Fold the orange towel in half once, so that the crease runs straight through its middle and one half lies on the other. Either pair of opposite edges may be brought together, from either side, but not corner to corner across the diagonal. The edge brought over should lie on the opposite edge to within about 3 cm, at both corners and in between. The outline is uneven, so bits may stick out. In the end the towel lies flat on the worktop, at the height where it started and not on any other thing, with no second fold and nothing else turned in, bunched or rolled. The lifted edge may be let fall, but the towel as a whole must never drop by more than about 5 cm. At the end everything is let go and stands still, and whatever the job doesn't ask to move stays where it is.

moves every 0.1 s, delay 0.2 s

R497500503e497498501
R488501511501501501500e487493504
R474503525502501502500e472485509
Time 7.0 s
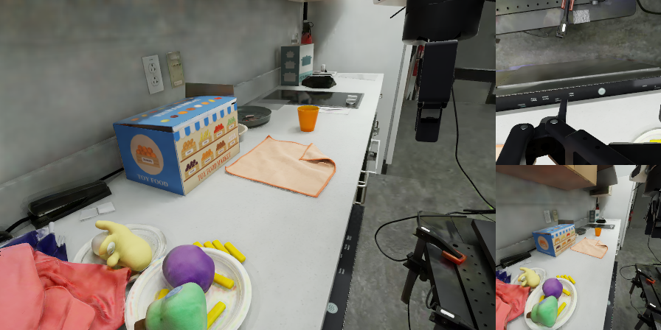C526 R556535332497598480450481416089e671454309

R459505542504502502500e454478515
R445509560505502502500e434472522
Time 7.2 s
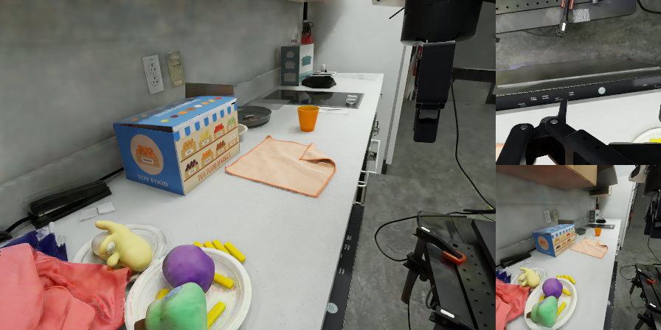C526 R554535333496598481449481416089e670453310

R434516576507502501500e416470530
R428526589508502501500e402473539
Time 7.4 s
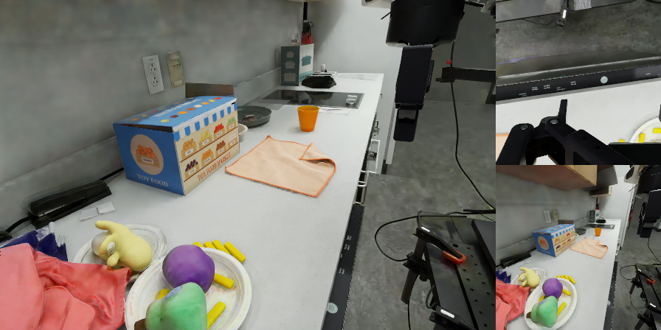C526 R546537342492598484448483417089e662449312

R426537599508501500500e394480546
R428547604509500500500e390490551
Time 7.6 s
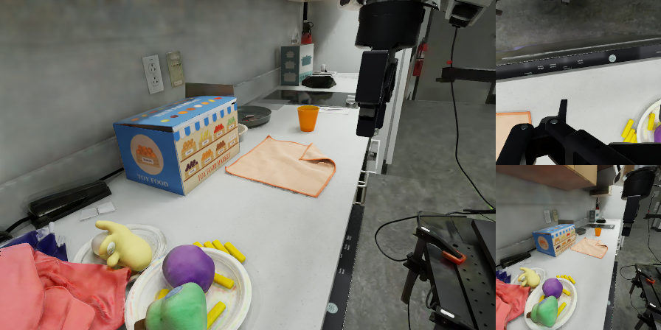C526 R538539350490599488446485417089e654447315

R447537577506499499500e417496540
R452541577507499498500e421505541
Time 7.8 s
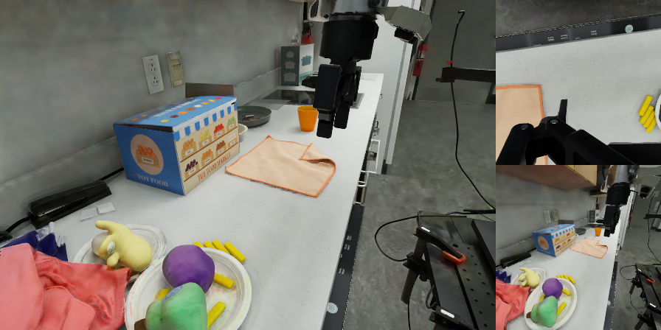C526 R527547367489599493445488417089e637444322

R456543578508499499500e426512541
R458546583510498500500e429518542
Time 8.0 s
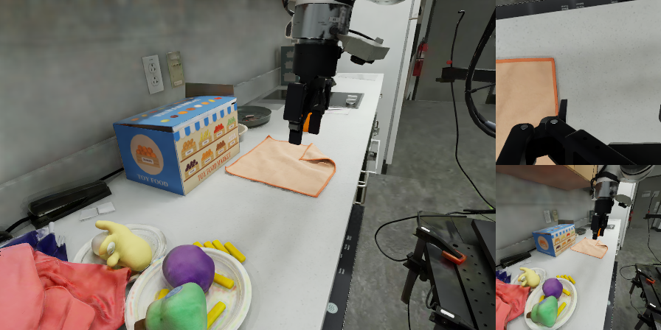C526 R521553377490599496445491417089e626444327

R464548580509498500500e434521541
R472544568508498499500e444522536
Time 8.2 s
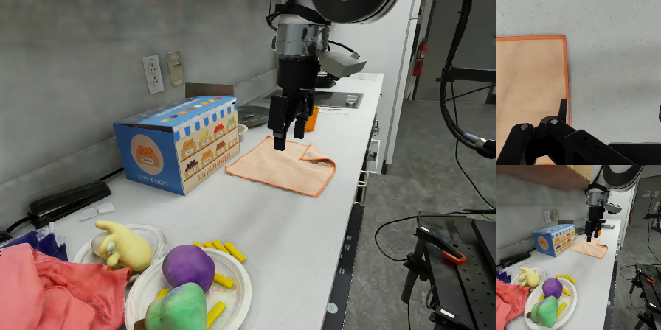C526 R515560388489599501444494417089e616446333

R479531550506497499500e459518527
R485516531504497499500e476512516
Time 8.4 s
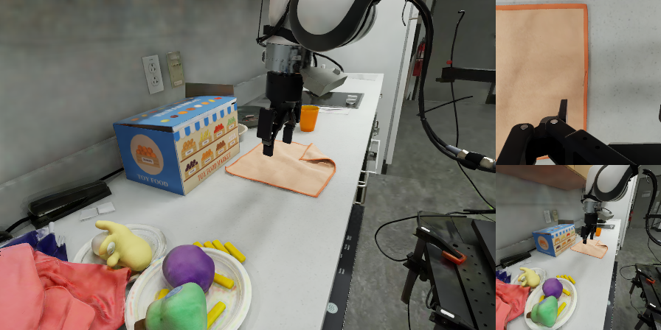C526 R513566395489599503444497417089e610448337

R489503517502497500500
R493495511
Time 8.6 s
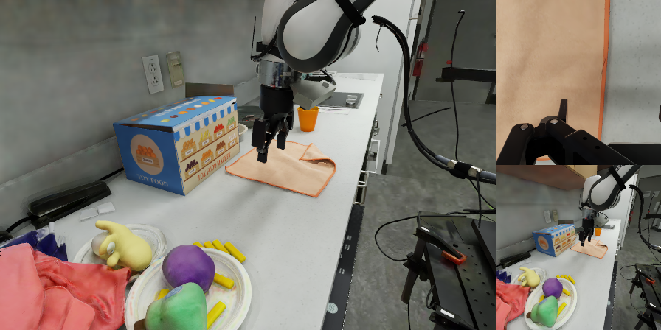C526 R510571401490599505445499417089e605451340

R495493508
R497494507
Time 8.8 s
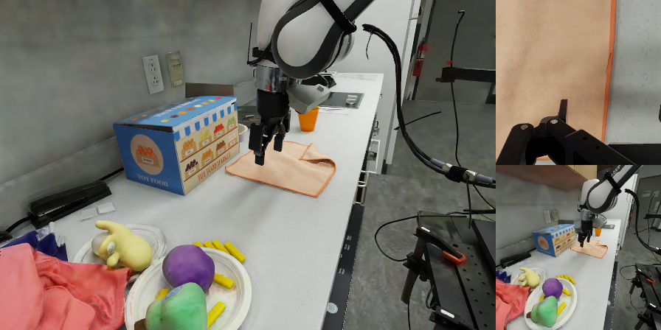C526 R510571401490599505445499417089e604451341

R498495506
R499497505
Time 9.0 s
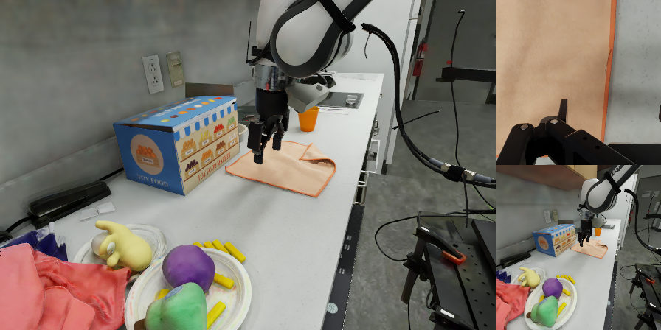C526 R509571402490599506445499416089e604451341

R500498504
R501499502
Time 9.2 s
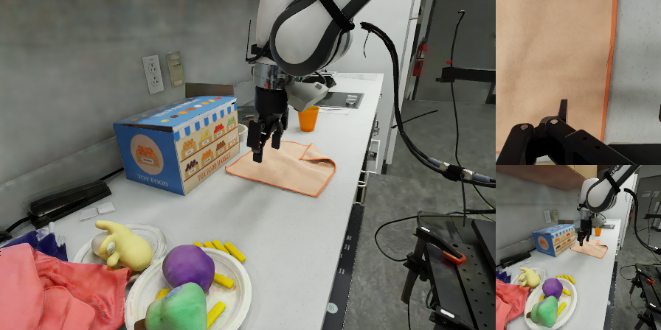C526 R509570403489599506446499416089e604451341

hold
hold
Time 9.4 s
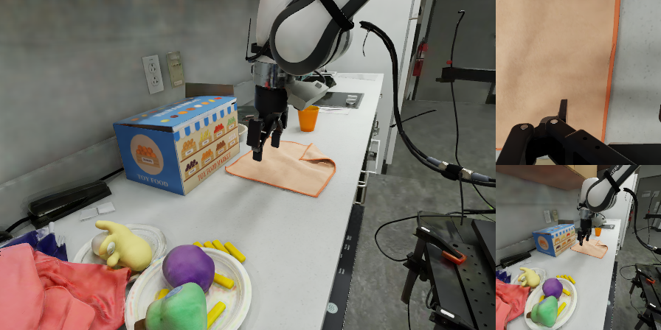C526 R509570403489599506446499416089e604451341

hold
hold
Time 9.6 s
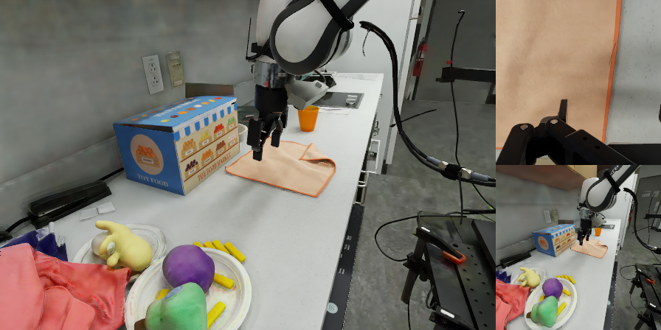C526 R509570403489599506447500415089e604451341

hold
hold
hold
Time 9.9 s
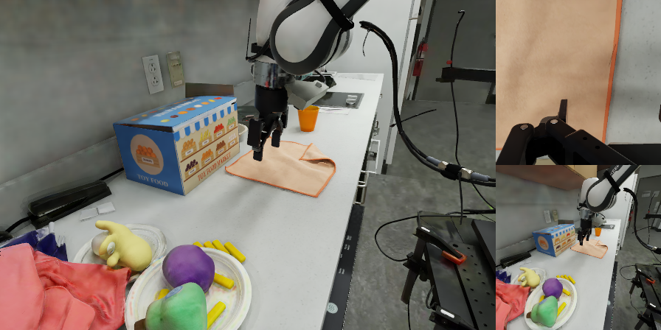C526 R509570403490599506447500415089e604451341

R495510500500502500460
R491519501500502500460
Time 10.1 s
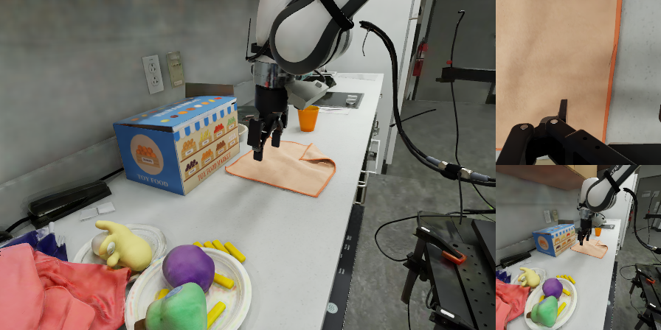C526 R509570403490599506447500415088e604451341

R489526501501503500460
R487528501501503501460
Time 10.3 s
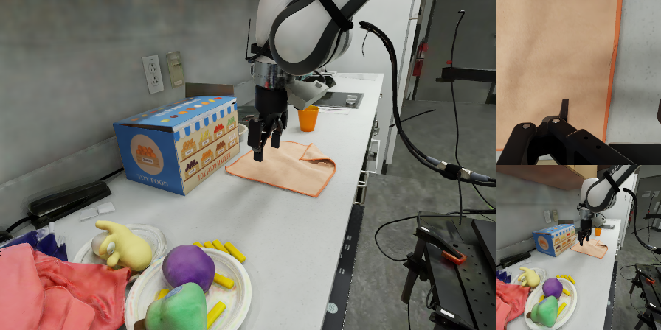C526 R509571403490599506447500415077e603452341

R488523501501503501467
R489519500501503502477
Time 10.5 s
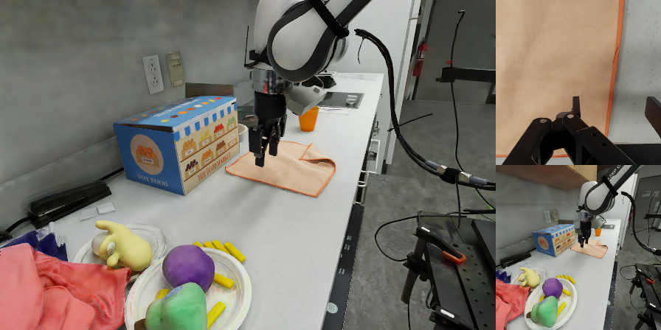C526 R508575403491599505447500415058e601453343

R490515500501504502486
R492512499501504502495
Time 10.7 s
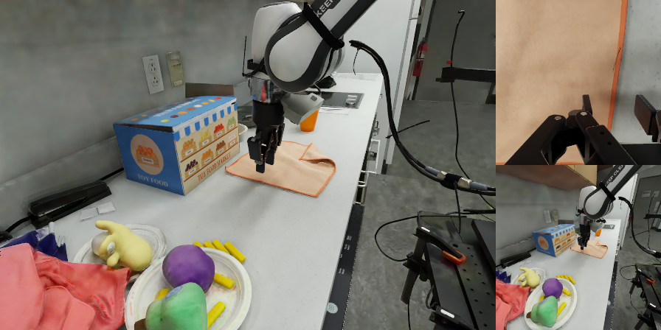C526 R508579404492600505447500415039e598454344

R492511499501503502500
R493510499501503503500
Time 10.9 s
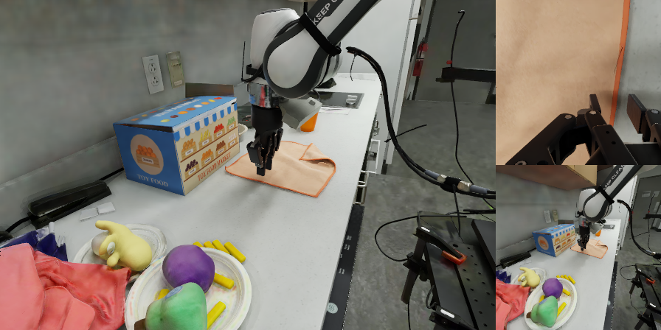C526 R507581404492600505446500416035e597455344

R493510498501503503500
R494510498501503503500
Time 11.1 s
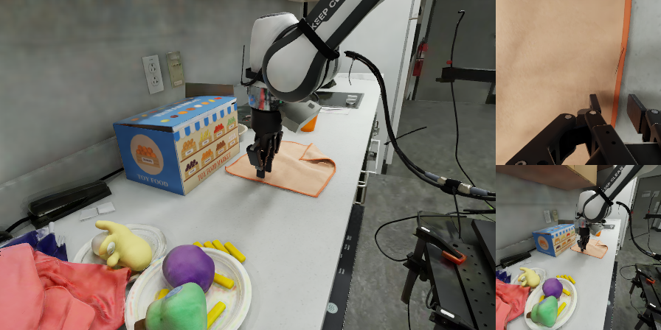C526 R507582404492600505446500416034e596456345

R494508498501503503500
R495505498501503502500
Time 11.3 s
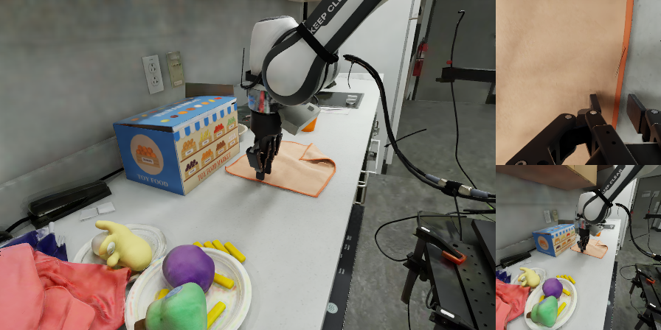C526 R507584404492600506446500416034e595457345

R495503497501503502500
R495501497501503503500
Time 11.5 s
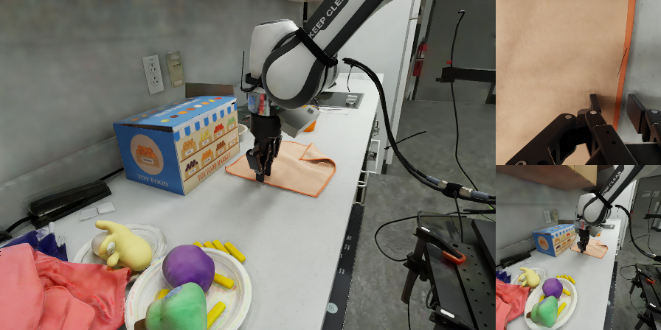C526 R507585404492600506446501416034e595457346

R495500497501503503500
R495500497501503503500
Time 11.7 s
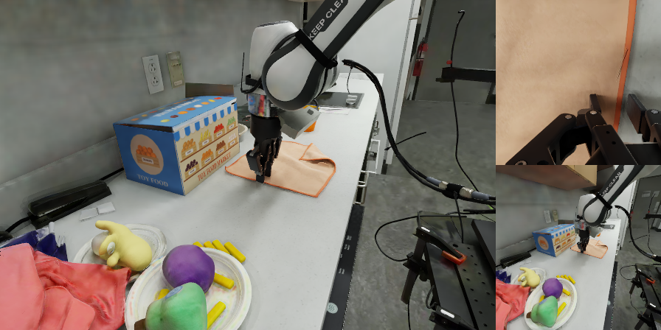C526 R506585404492599506446500416034e595457346

R497501497501503502500
R499501497
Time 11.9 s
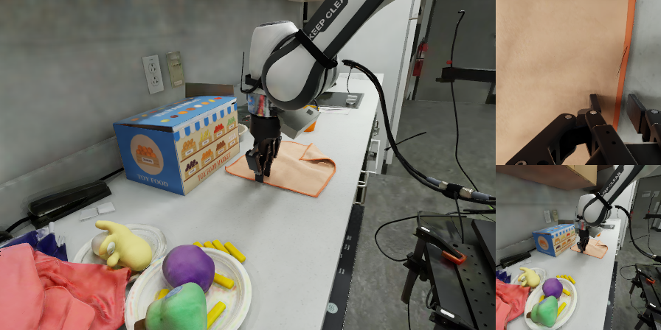C526 R506585404491599506446500416034e595457346

R501501497
R503501499
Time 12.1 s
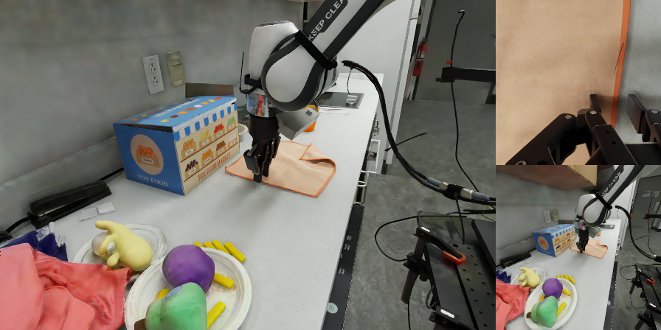C526 R505585404490599507444500417034e595457345

R503500500
R503499500
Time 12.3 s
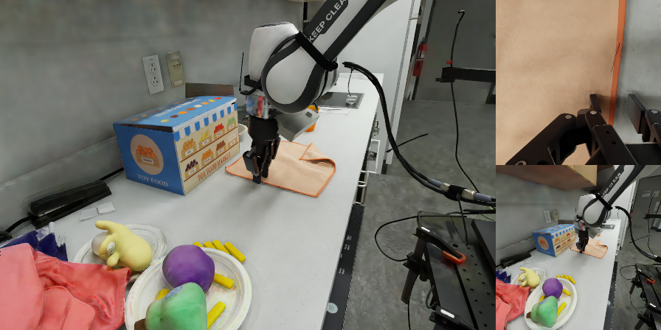C526 R505585403490599507444500417034e595457345

R502498500
R502498500
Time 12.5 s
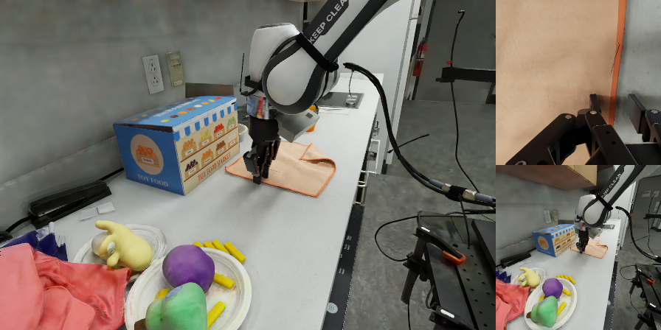C526 R505586403490599507444500417034e595457345

R502498500
R502498500
R502498500
R501498500
R501498499
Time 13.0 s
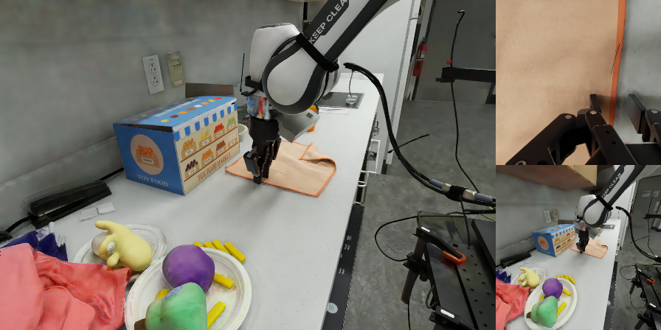C526 R505586404490599507444500417034e595457345

hold
hold
hold
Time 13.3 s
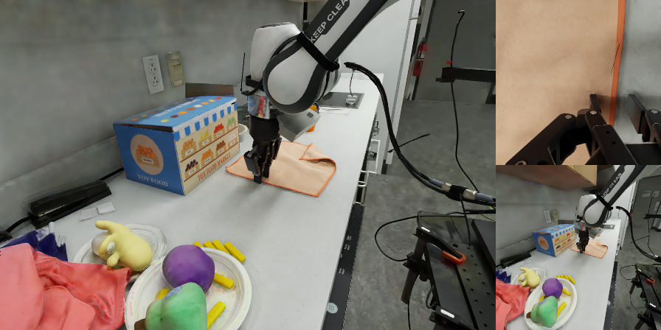C526 R505585403490599507444500417034e595457345

hold
hold
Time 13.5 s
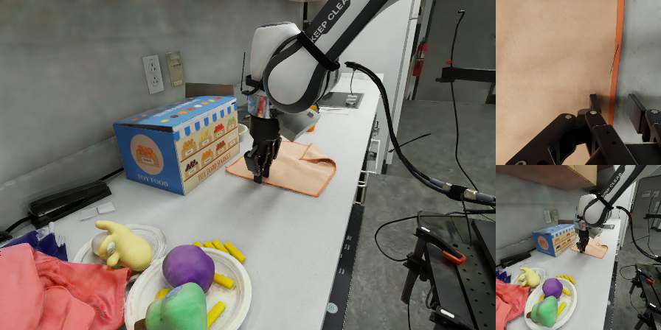C526 R505585403490599507444500417034e595457345

R500501500499500500466
R500501500499500500466
R500501500499500500469
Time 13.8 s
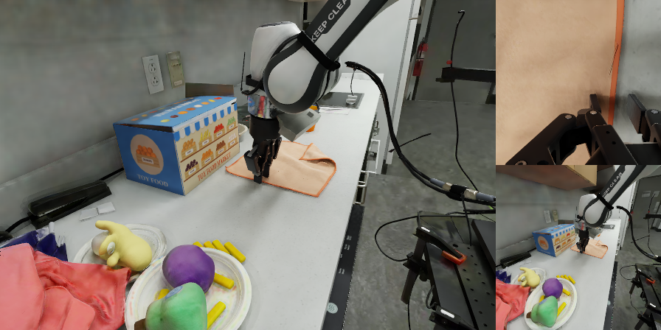C526 R505585403490599507444500417027e595457345

R500500500499500500478
R500500500499500500488
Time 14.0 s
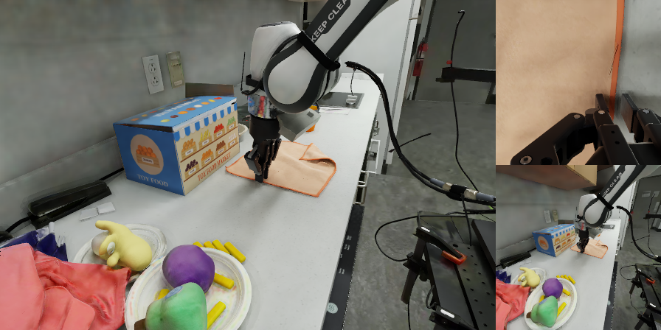C526 R505585403490599507444500417013e595457345

R500499500499500500492
R500488500499500500492
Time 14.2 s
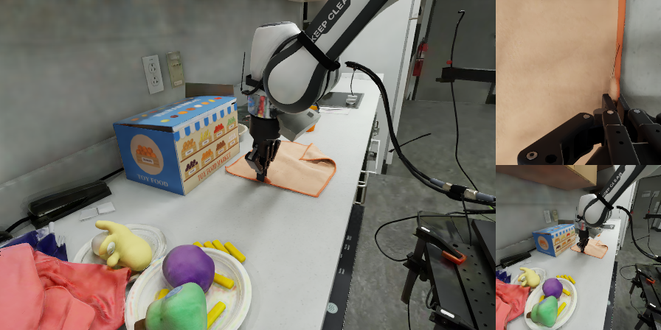C526 R505585403490599507444500417009e595457345

R500476499498500501492
R503458505496500502492
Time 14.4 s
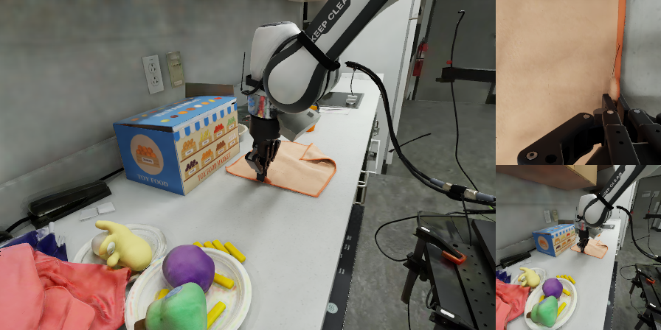C526 R506584403490599507444500417009e596456345

R507443511495499503492
R514435523494499505492
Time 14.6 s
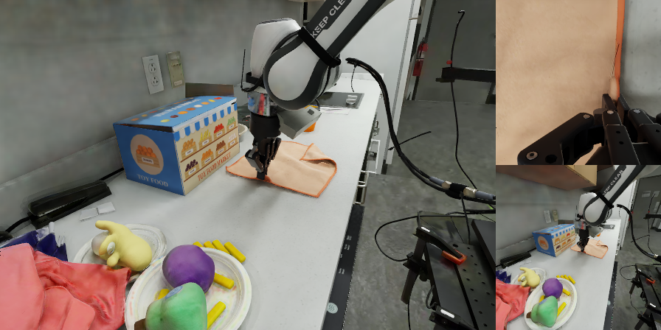C526 R506579403489599505443498418009e598455344

R519432531493498506492
R526440540491498506492
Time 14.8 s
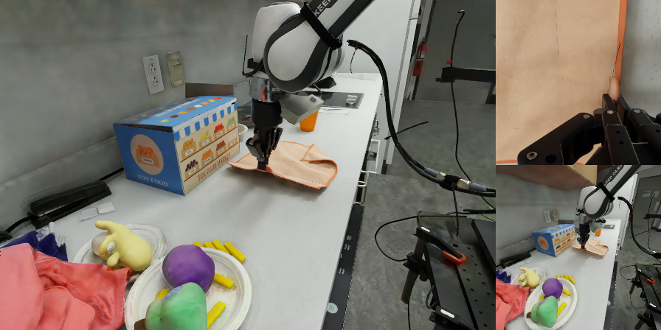C526 R508570407487599503443495418009e603452343

R529447546491498507492
R527463547491498506492
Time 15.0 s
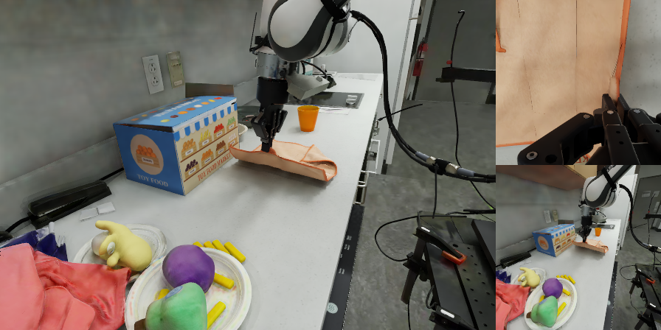C526 R513560412484599498443489419009e608450342

R524476545492498506492
R520485542493498505492
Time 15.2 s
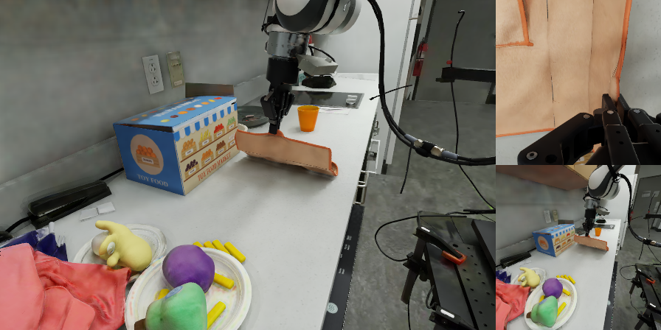C526 R519554419481598494443484419009e611449343

R511492530495498504492
R509499532495498504492
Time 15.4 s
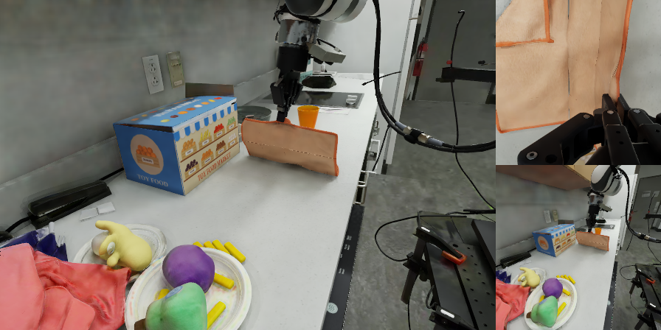C526 R523551425479597490443480420009e612449345

R510503536494497504492
R515506543493498505492
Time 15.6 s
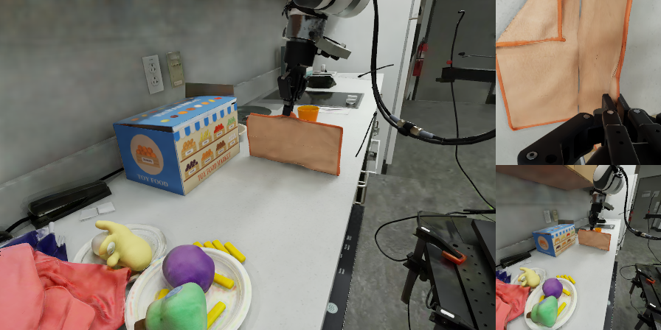C526 R526550428477597488444477421009e612450346

R511506538495498504492
R512511540495498504492
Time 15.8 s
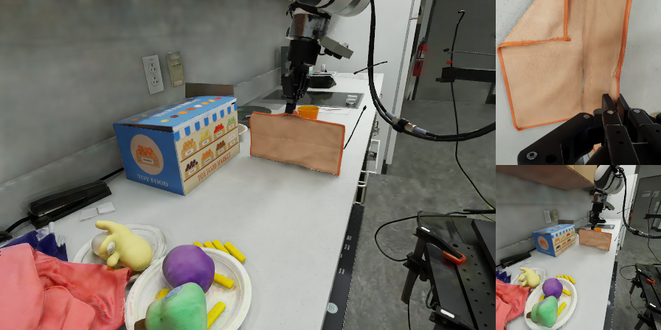C526 R528550431476596485445474421009e612451348

R511516539495498505492
R513519542493498505492
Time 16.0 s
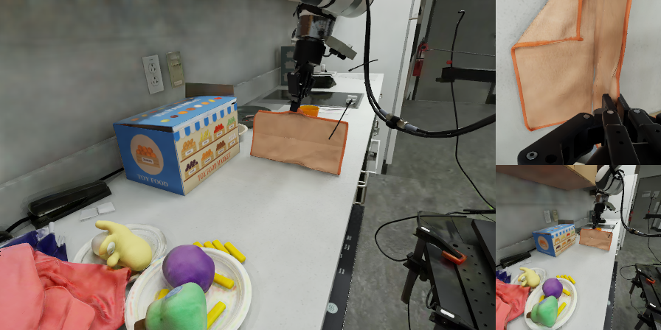C526 R532551436474595483445471422009e611452351

R509517536495498504492
R510522537495498505492
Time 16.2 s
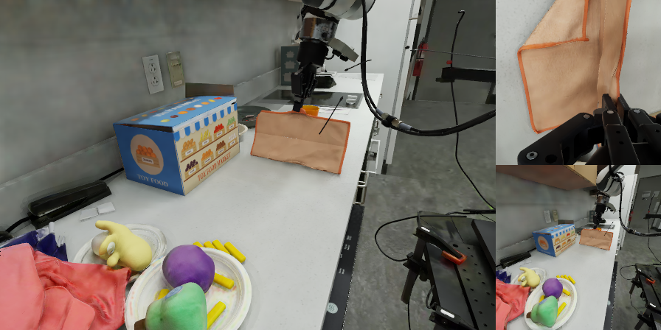C526 R534553440472594480446467423009e610453354

R508527536494498505492
R509529536494498506492
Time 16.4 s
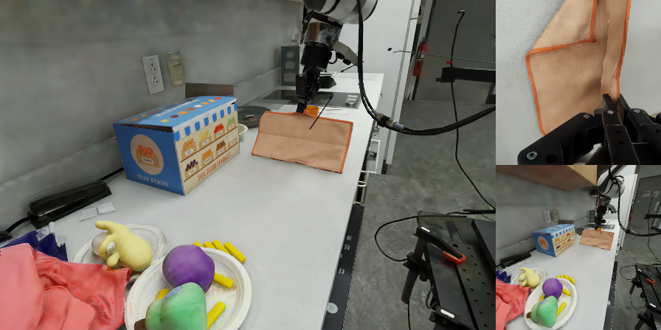C526 R537555444470593477446464424009e609455358

R509532535494498505492
R506530531495498505492
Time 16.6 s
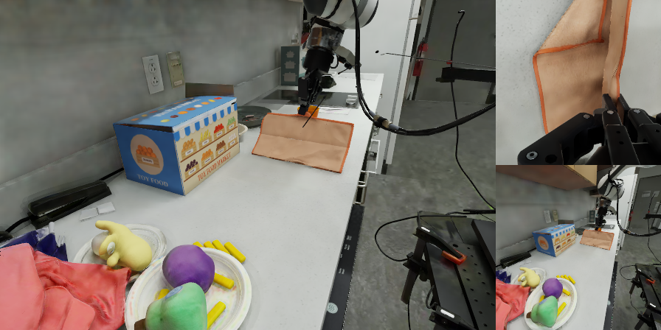C526 R539559448468591474447460425009e609458362

R503527526495499504492
R500522522496499504492
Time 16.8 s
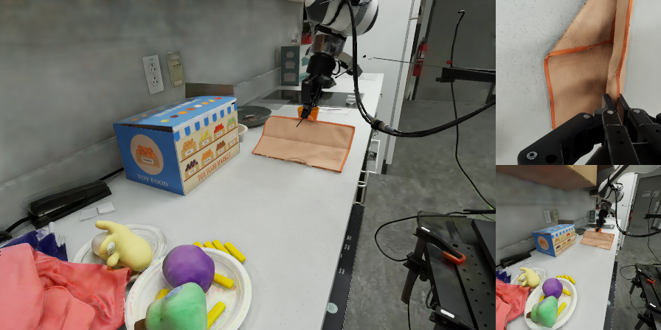C526 R542564452466589471448456426009e607461367

R498517518497499503492
R497515516498498503492
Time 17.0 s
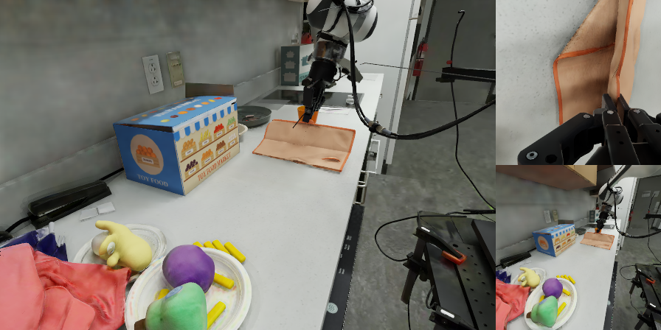C526 R543567454465588469449454427009e607464370

R497513514498498503492
R497513513498498503492
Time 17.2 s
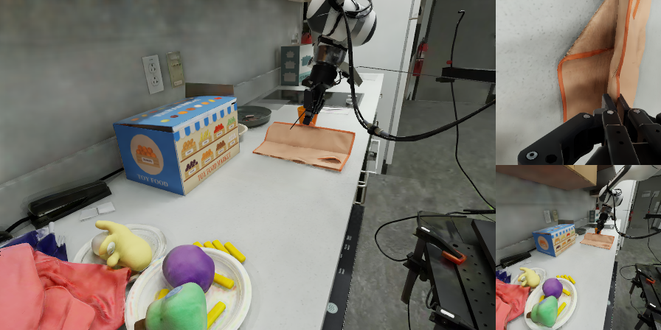C526 R543568455465588468449453428009e606465371

R497513513498499503492
R497514513499499503492
